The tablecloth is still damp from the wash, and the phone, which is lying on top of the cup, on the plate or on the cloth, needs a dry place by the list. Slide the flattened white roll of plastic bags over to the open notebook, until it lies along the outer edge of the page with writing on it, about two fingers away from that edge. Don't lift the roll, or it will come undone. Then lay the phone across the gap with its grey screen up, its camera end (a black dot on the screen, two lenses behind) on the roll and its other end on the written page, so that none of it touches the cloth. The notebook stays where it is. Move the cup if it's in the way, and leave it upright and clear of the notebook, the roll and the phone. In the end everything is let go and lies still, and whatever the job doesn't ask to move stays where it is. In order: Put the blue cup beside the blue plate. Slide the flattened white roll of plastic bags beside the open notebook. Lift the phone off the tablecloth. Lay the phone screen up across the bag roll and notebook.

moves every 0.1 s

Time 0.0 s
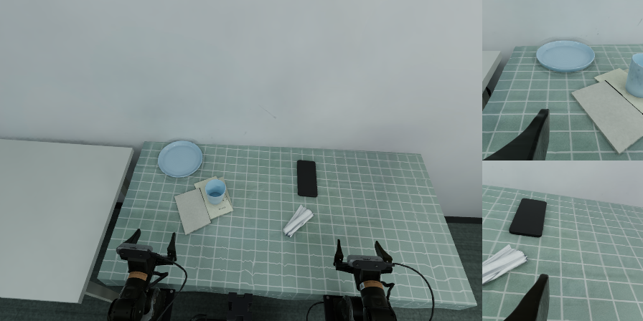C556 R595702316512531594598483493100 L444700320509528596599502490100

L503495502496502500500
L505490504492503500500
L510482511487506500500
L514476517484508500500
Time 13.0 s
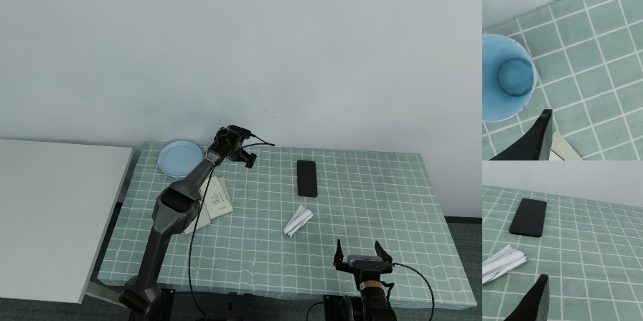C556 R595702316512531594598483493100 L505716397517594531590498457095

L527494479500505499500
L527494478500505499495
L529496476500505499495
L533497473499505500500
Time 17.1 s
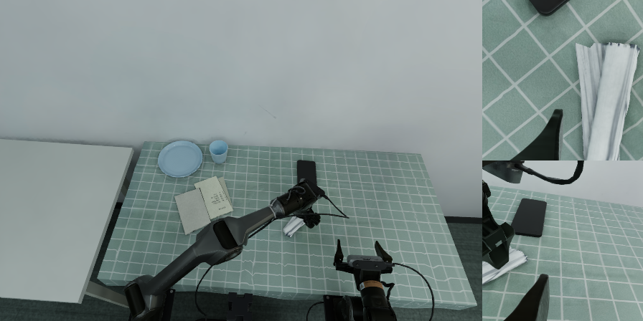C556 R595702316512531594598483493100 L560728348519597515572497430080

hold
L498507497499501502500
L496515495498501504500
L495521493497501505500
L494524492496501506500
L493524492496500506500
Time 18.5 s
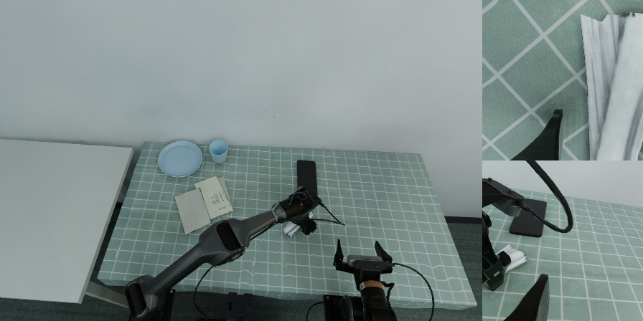C556 R595702316512531594598483493100 L558739345512599511571499430080

L500509500
L500508500499500500495
L500506500500500500495
L500505500500500500494
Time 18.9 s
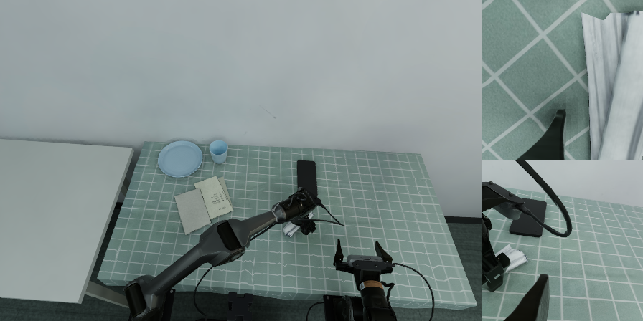C556 R595702316512531594598483493100 L558740345512599511571499430075

L500505500500500500494
L499504500500500500494
L500504500500500500494
L500502500500500500494
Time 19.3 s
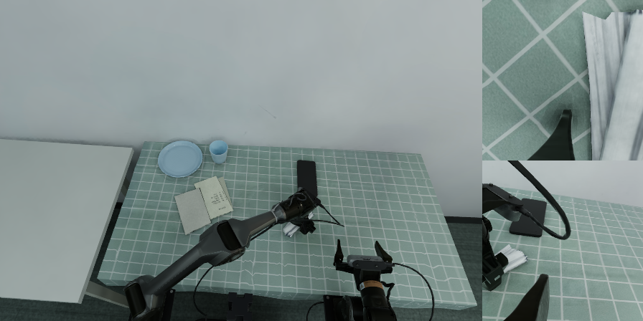C556 R595702316512531594598483493100 L558740345512599511571499430068

L500501500500500500494
L500501499499500500494
L500501499499500500494
L500501499499500500494
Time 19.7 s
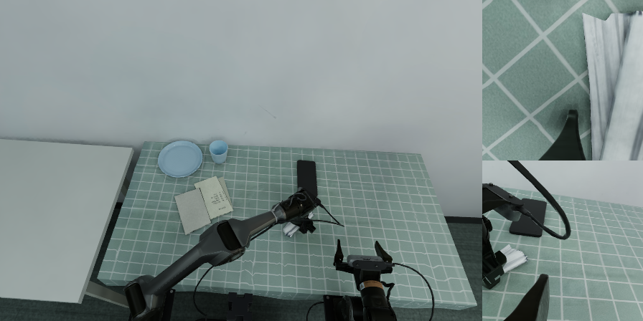C556 R595702316512531594598483493100 L558740345512599512571499430058

L499501500500500501494
L499501500500500501494
L500501500500500500494
L500501499499500500494
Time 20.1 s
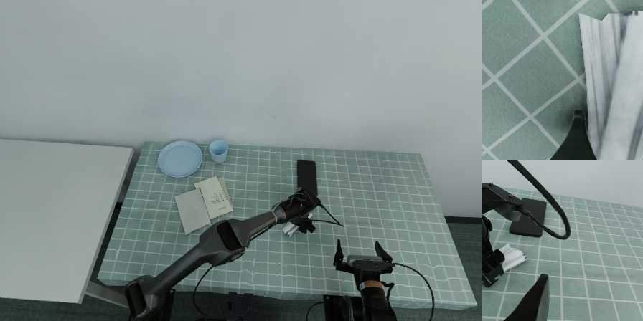C556 R595702316512531594598483493100 L558740345512599512571499430050

L500501499499500500494
L500501499500500500494
L500501500500500500494
L500501499500500500495
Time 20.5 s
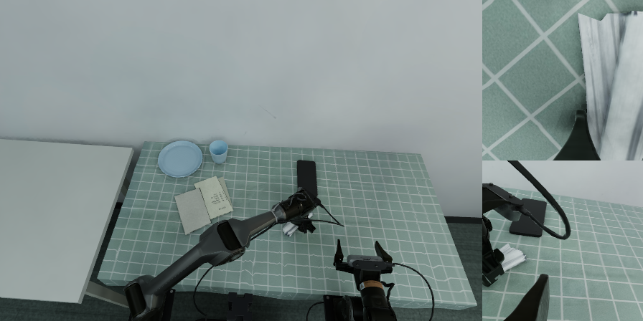C556 R595702316512531594598483493100 L558740345512599512571499430048

L500501499500500500507
hold
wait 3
L497500501499502501500
L495500503499504501500
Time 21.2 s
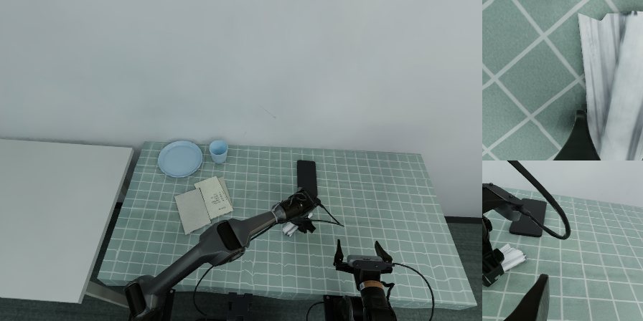C556 R595702316512531594598483493100 L558740345512599512571499430048

L491499506499508502500
L488499508499511502500
L481499512498516503500
L475499516498520503500
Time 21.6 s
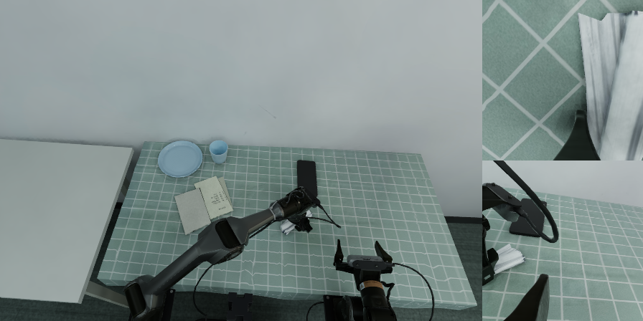C556 R595702316512531594598483493100 L556740347513599509561499421048

L470499519499523504500
L469499521500524504500
L469499521500524503500
L469499521500524503500
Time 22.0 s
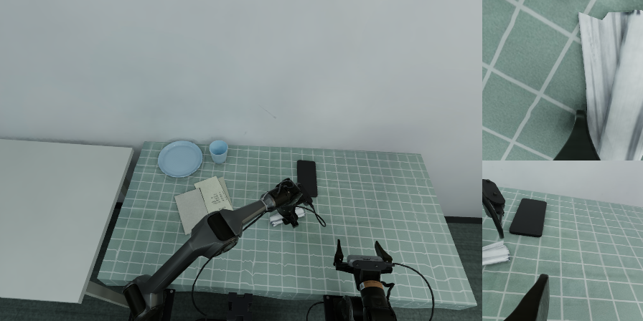C556 R595702316512531594598483493100 L548741352512599504538499407048

L470499521500525503500
L470499521500525503500
L470499520500525504500
L469499519500525504500
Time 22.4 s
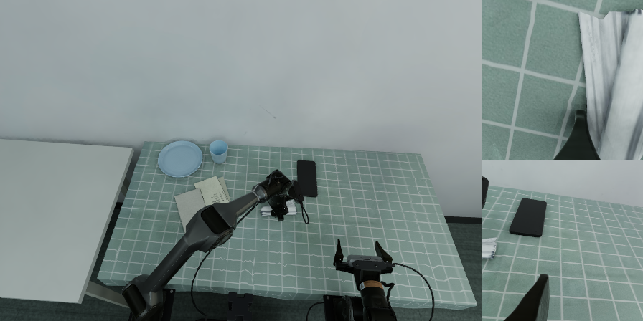C556 R595702316512531594598483493100 L540741358511599501511500401048

L468499519500525504500
L467499518500525504500
L467499518500525504500
L467499518500525504500
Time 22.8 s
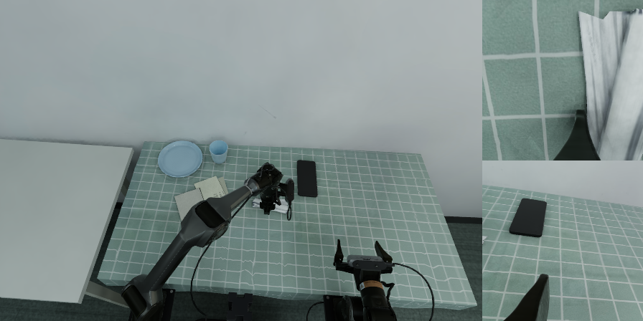C556 R595702316512531594598483493100 L534741362510600499487501401048

L466499519501525504500
L466499518501525505500
L466499518501525505500
L466499519501525505500
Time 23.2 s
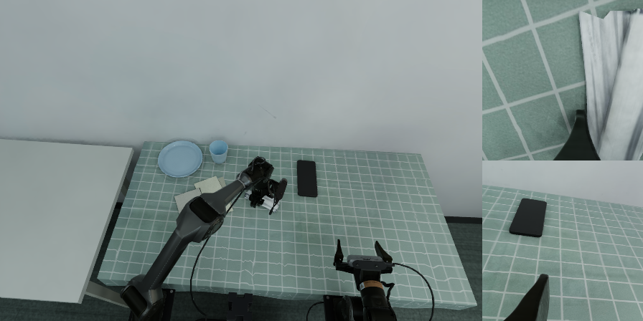C556 R595702316512531594598483493100 L525741368507600498458501409048

L466499519501526504500
L466499519501526504500
L467499518501526504500
L468498516501525505500
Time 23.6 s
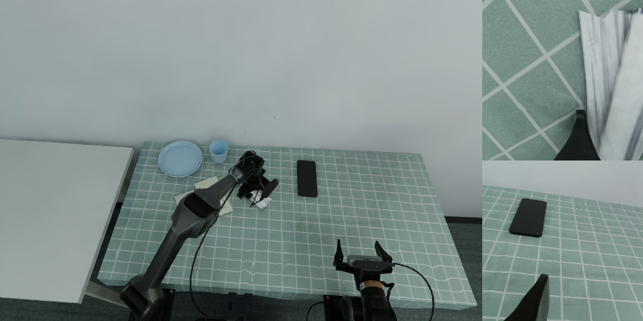C556 R595702316512531594598483493100 L517741373505600498434502425048

L475499512501517504500
L477499511501515504500
L479499510500514503500
L478499510500514503500
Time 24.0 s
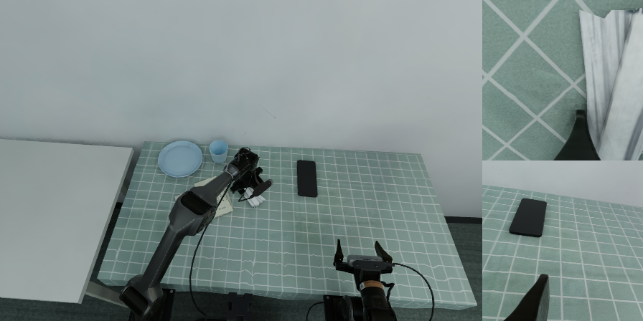C556 R595702316512531594598483493100 L513741375504600498423501436048

L479499509500512503500
L482499507500510503500
L484499506500509503500
L484499506500509503500
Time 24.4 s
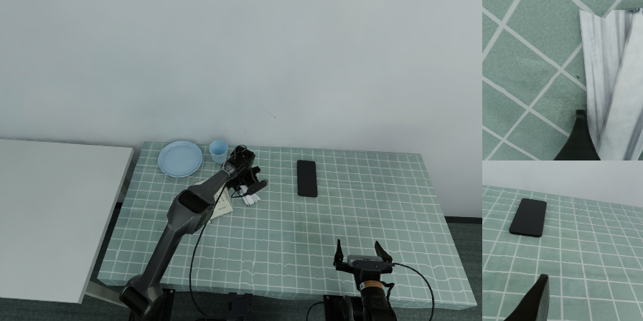C556 R595702316512531594598483493100 L509741378503600498416501445048

L483499507500509503500
L484499506500508503500
L486499505500505502500
L489499503500503502500
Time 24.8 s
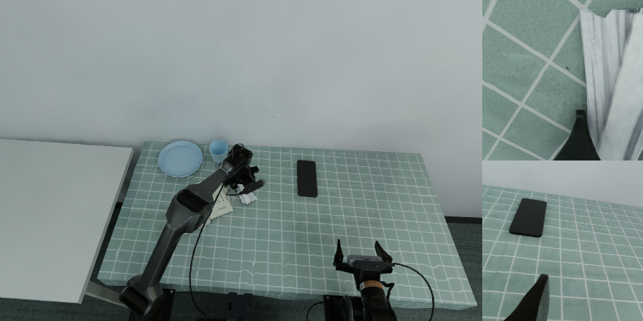C556 R595702316512531594598483493100 L507741379502600498412501452048

L490499503
L491499502
L491499502
L492499502
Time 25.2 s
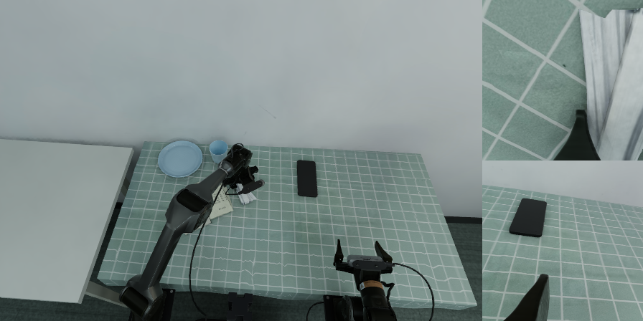C556 R595702316512531594598483493100 L506741379502600499412501453048

L493499501
L495499500
L498499499
hold
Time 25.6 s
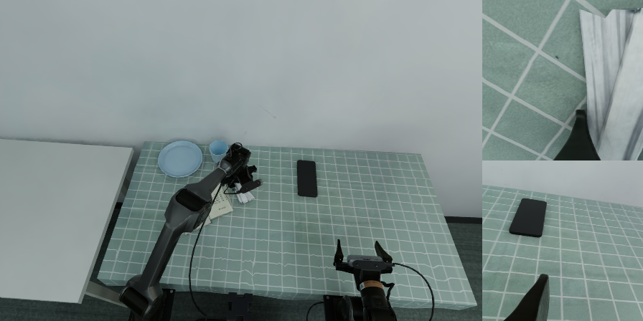C556 R595702316512531594598483493100 L504740380501600499411500453048

hold
hold
hold
R499490504497500501500 L501500500500499500515
R498480508494500503500 L501499500500500500515
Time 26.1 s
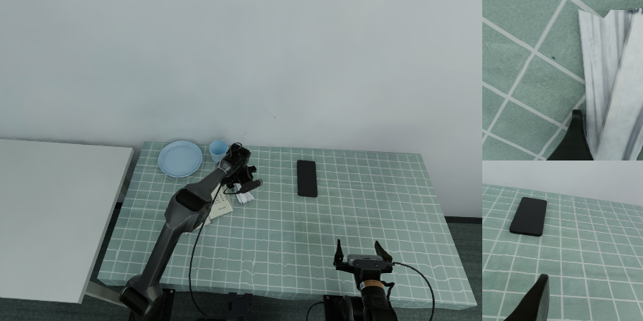C556 R595702316512532594598483493100 L504740380500600498411499454053

R496471518491499504500 L502499500500500500509
R495467525489499505500 L502499501
R495471527489500505500 L503500502
R494475532490500505500 L503494502
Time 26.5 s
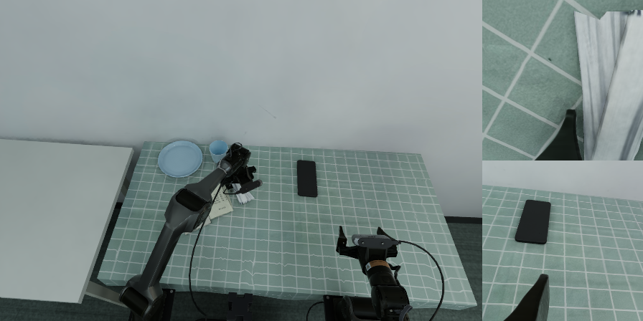C556 R594692322510543590599487495100 L504741379499600497411498454062

R493481535489500505500 L503489502
R493483537489500504500 L502485501
R493487540490500503500 L502482501502500498500
R493491541491500502500 L502478501503500498500
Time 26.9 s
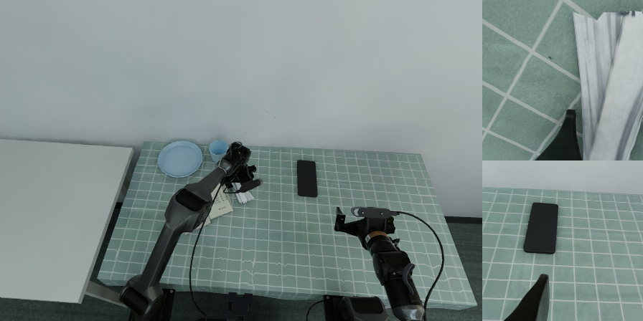C556 R592685336507555583600494496100 L504738379499600497411498454062

R493494542491500502500 L502474502504500497500
R492497543491500502500 L498472498503498497500
R491501543492500502500 L494473495501496497500
R490503542492501502500 L491474493500495497500
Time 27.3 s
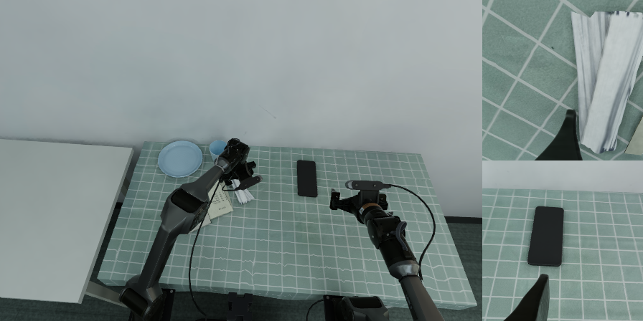C556 R590685350505563577600496497100 L503731379501600500412501453062

R490508541492501502500 L486471489499491495500
R490512541492501502500 L482468484498488493500
R490514539492501501500 L481467482498487492500
R490518538492501501500 L480466483499486491500
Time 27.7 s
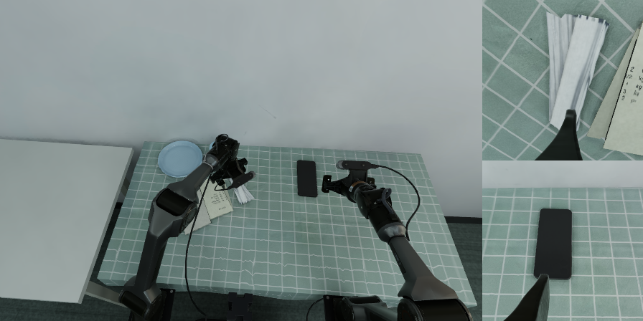C556 R587689362504570572600498496100 L497723375504600497417502444062

R490520537493501501500 L480467483500486490500
R490522535493500501500 L481468484501486489500
R490524534493500500500 L482470485501486489500
R489526533493500500500 L483471486501486490500
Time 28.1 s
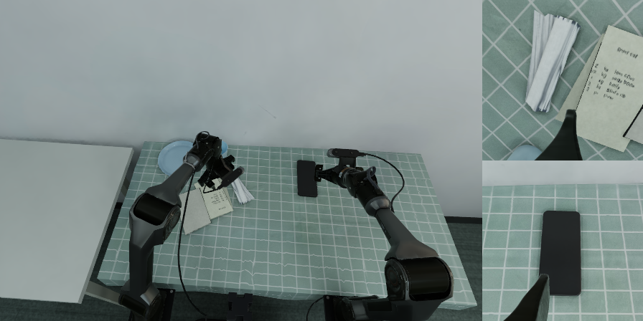C556 R585696374504575566600499495100 L489714369513599497426507433062

R488528531493501501500 L484472486501487491500
R489530529493501501500 L491480491502491493500
R489532528493501500500 L498488497502495495500
R489532527494501500500 L502494500502497496500
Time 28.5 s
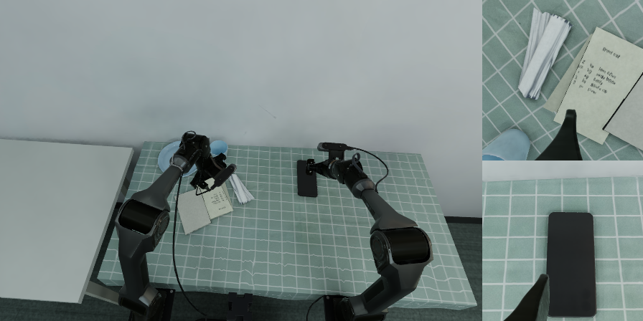C556 R581707385504581559600500494100 L484708365519598498433511426062

R489533524494501500500 L503496501501498497500
R490533522494500500500 L503496501501498497500
R491531519494500500500 L503495501502498498500
R493524514496500500500 L503495501
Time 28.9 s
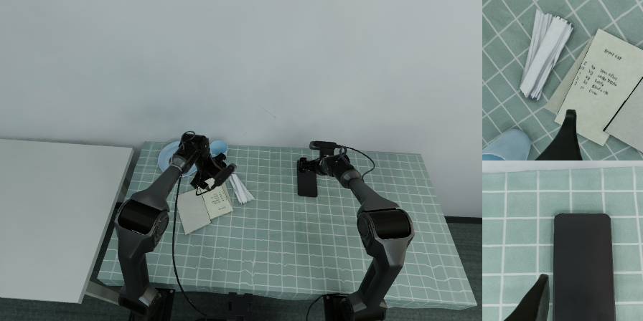C556 R578718392504585553600500493100 L484707365520598499435513425062

R494519510496500500500 L502497501
R494516509
R494515508497501500500
R495513506
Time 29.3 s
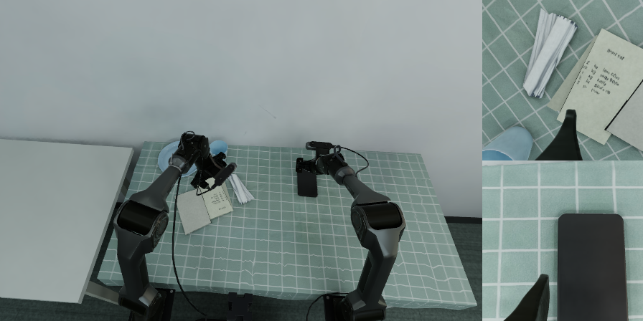C556 R577724395504586551600500493100 L485707366521598500435514425062

R495511505
R496509504
R497508504499500500500
R497507505
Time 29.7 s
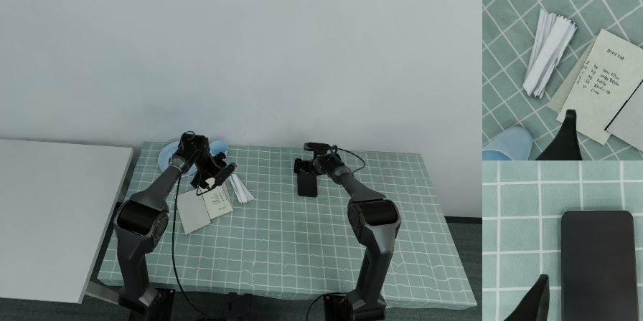C556 R576728396504587549600500492100 L485707366521598500436514425062

R497507506499499499500
R497505504
R497503503
R498501501
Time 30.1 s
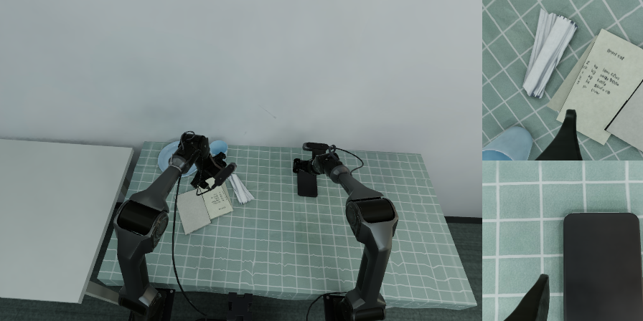C556 R576729397504587549600500492100 L485707366521598500436514425062

hold
hold
hold
R499506501
R499512501
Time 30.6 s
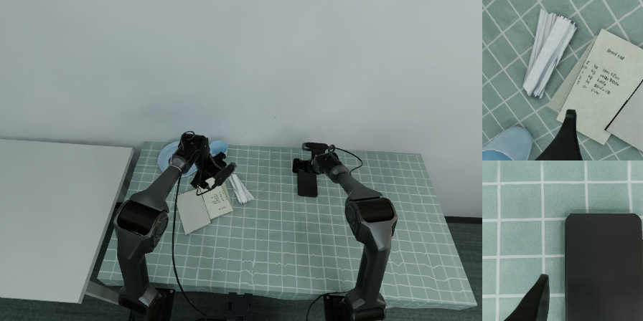C556 R575730397504588548600500492100 L485707366521598500436514425062

R499517501
R498520502500499500500
R499521502
R499523500
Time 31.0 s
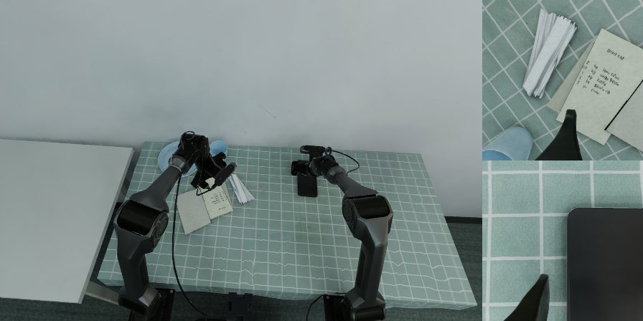C556 R575735398504588547600499493100 L485707366521598500436514425062

R500520500
R500516500
R500510500
R500506499
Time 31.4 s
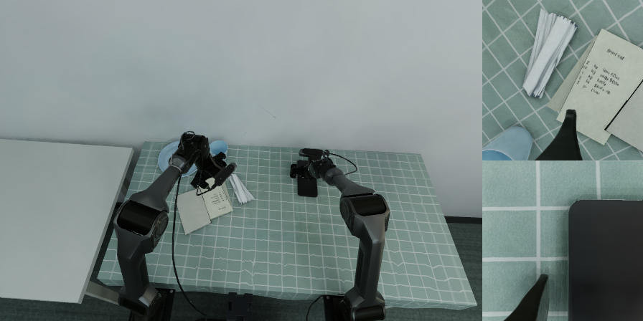C556 R575740398504588547600499493100 L485707366521598500436514425062

R500504499501500501495
R500503499500500501495
R500503499500500500492
R500502499500500500492
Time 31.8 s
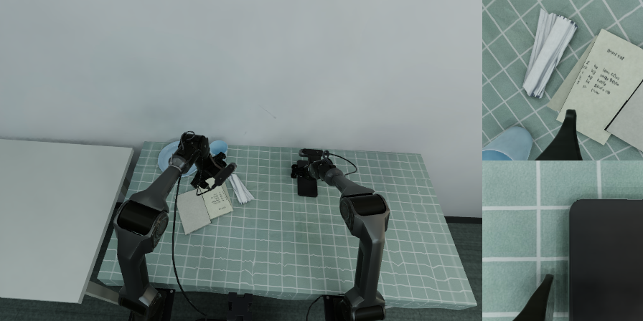C556 R575741398504588548600499493091 L485707366521598500436514425062

R500502499500500501492
R500502499500500500492
R500502499500500500492
R501502498500500500492
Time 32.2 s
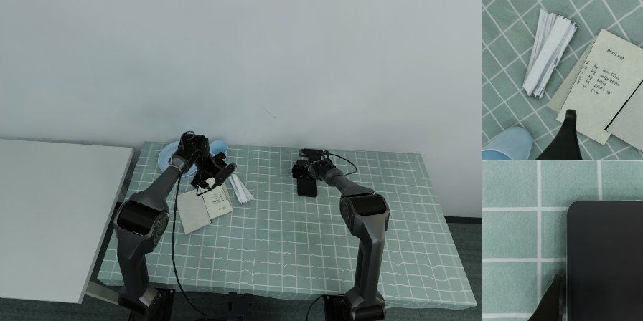C556 R575741398504588548600500493079 L485707366521598500436514425062

R501501499500500500492
R500501498499500500492
R500502498499500500495
R500501499499500500495
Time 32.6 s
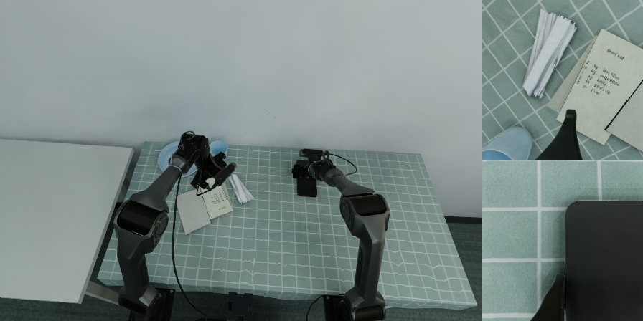C556 R575741398504587548600500493078 L485707366521598500436514425062

R501496498499500500506
R501490498
R501481498
R500473498
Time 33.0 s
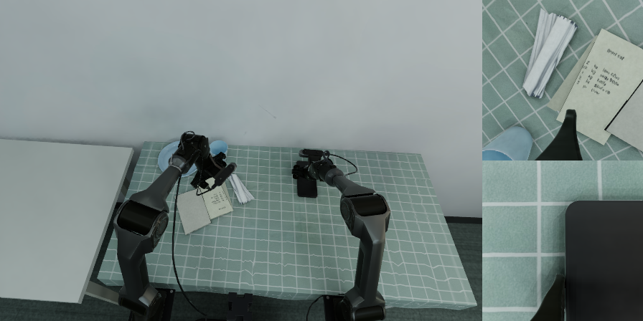C556 R575740397504589546600499493078 L485707366521598500436514425062

R500474501
R499477505503500500500
R498479509505500501500
R498480510505500501500
